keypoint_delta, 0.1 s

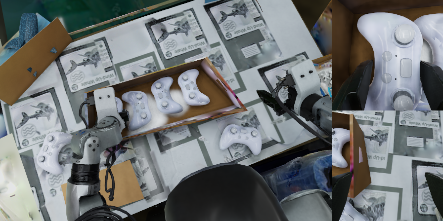R 267 598 233, -35 67 66, 89 2 45, 80. L -142 722 193, -9 86 50, 98 -1 19, 52. Camera 771, 0 96 27, 100 0 0

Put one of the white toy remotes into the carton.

R500500500496500498504500502 L498514505457501489537499504
